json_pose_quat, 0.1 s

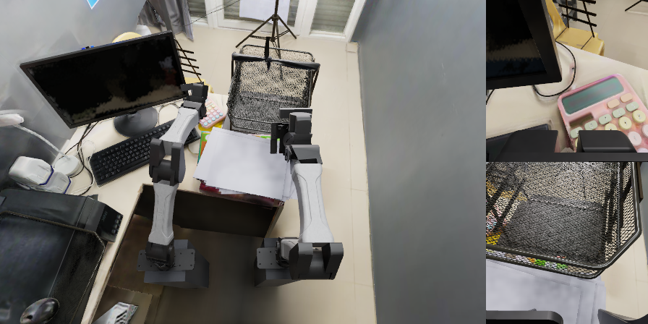R 334 -213 217, 73 0 -68, 0 -100 0, 74. L 594 143 42, 66 28 -70, 27 -96 -12, 0. Camera -121 -48 984, 46 -2 -89, -2 -100 1
{"right": {"position": [0.334, -0.213, 0.217], "rotation": [0.001, 0.917, 0.001, 0.399], "gripper": 0.074}, "left": {"position": [0.594, 0.143, 0.042], "rotation": [0.108, -0.915, -0.103, -0.375], "gripper": 0.000}}

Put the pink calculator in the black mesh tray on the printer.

{"right": {"rotation": [0.001, 0.917, 0.001, 0.398]}, "left": {"position": [0.600, 0.148, 0.022], "rotation": [0.110, -0.916, -0.099, -0.373]}}
